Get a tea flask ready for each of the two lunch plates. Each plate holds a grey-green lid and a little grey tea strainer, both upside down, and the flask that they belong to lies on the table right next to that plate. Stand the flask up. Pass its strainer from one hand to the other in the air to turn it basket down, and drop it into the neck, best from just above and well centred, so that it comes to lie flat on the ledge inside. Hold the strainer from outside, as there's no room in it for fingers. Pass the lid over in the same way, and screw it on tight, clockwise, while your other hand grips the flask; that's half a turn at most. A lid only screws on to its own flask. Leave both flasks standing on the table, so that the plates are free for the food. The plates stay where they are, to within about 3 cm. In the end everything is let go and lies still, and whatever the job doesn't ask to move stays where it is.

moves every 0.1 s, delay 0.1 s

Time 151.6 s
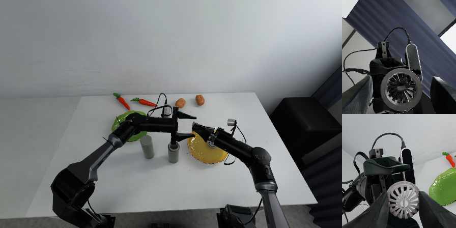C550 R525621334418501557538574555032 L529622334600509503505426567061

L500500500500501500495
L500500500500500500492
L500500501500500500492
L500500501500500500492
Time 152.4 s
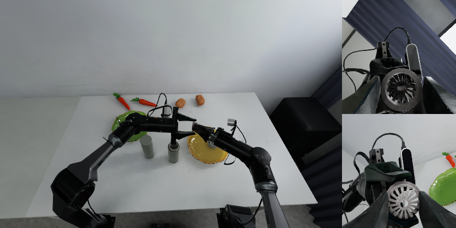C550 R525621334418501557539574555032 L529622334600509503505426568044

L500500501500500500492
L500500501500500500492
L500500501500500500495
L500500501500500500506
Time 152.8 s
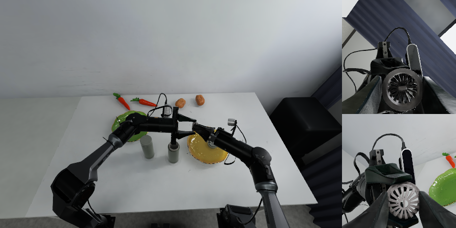C550 R525621334418501557539574555032 L529622334600509503505427568041

hold
hold
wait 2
R499501500500499500520
R499501500500499500520
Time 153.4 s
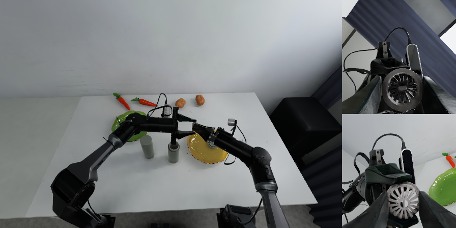C550 R525621334418501557539574555037 L529622334600509503505427568041

R499501500500500500510
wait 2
R501501501
R508501498500504498500 L496500500505500502500
R514502494500508495500 L492500500509500504500
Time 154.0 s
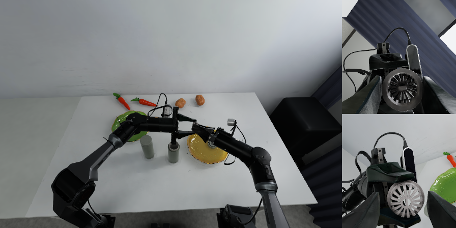C550 R525621334417500556538574556051 L529623334600509503505427568041

R520508492496512491500 L487499499515499507500
R524515493492515489500 L481497499520499508500
R525525502485514489500 L479497498524500510500
R523531510481513491500 L480499498525500511500
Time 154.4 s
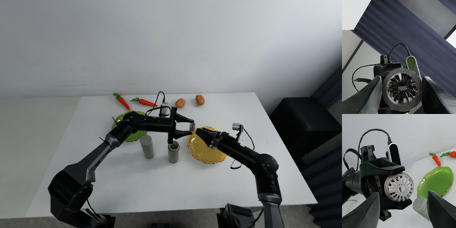C550 R530624330425513565553571547051 L525624335598518506512417554041

R521532514480511492500 L483507497524502512500
R521534518479510492500 L485513497522503514500
R521536519478510492500 L487517497522504515500
R521536518478510492500 L487518497521505516500
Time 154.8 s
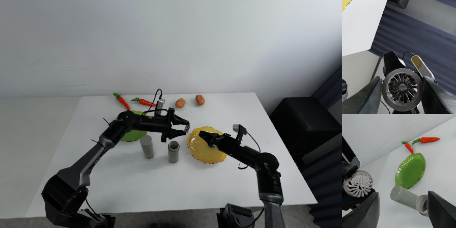C550 R535634334433533566563573527051 L520627336595530509524410536041

R521537519478510491526 L487518496521506516500
R522537519479510490526 L488518496521507516500
R522537519480510489513 L488518495520508516500
R523537520481511489500 L489517494520508516500
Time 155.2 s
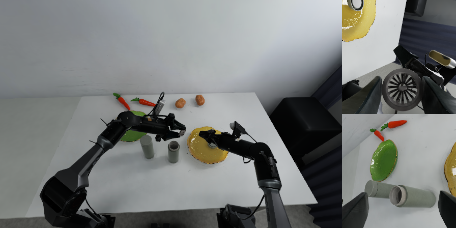C550 R540647338443556560572569504077 L516635337589545511543411516041

R523537520482511488500 L489517494520509516500
R523537521483511487500 L489517494519509516500
R518525516490509490500 L492511495514507511500
R518524516491509489500 L492511495513507511500
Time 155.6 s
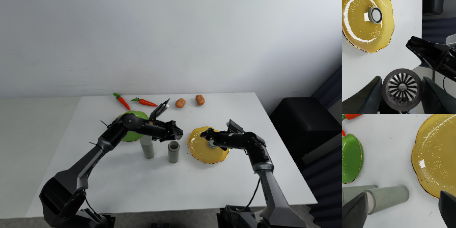C550 R546662344459577548581555481077 L512642336580559514560420493041

R519527518491509488500 L491513495514508512500
R516522516493507490500 L492510495511507510500
R517525517493508488500 L491512496511508512500
R519528519493508486500 L491515495512508513500
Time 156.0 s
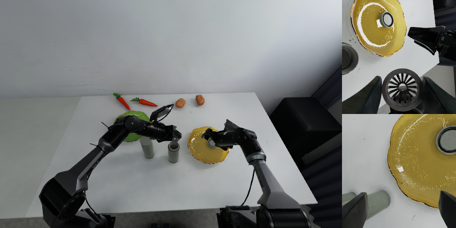C550 R551671347471586542585543470077 L509646337574566516568429480041

R517523518495507488500 L492512495511507511500
R518525518495507487500 L492512496511508512500
R519527520495507485500 L491514497512509513500
R517524518497507487500 L491513497510508512500
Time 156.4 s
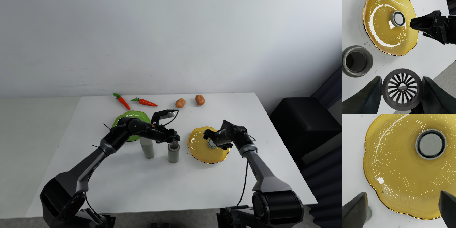C550 R555680350485592535588528462077 L507649336567572518573440468041

R517526519497507486500 L491514497510508512500
R518528521498506484500 L490516497511509513500
R516525519499505486500 L492515496509508512500
R515522518500504487500 L490518496510510514500
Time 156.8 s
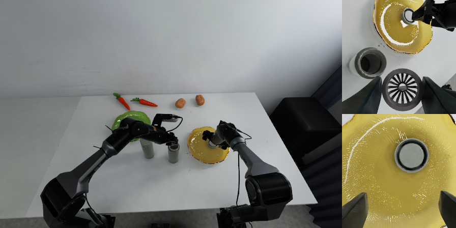C550 R560690354503596529589511455077 L505653337559578521577454456041

R513519518501503489500 L489519497511510515500
R510513515501503492500 L491516497508509513500
R505505512502502496500 L490517497509509514500
R502500509503501498500 L490518497509510514500
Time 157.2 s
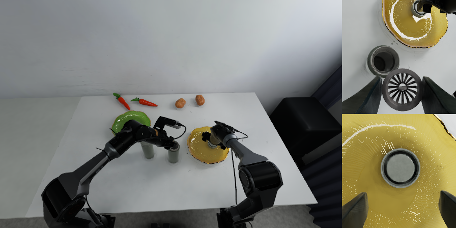C550 R564697357515595526588499453077 L503656337550583524577469444041

R501498508503500499500 L491517498507509512500
R501498507503500499500 L492515498506508512500
R500499507 L493514498506507511500
R500499507 L493515498506507511500
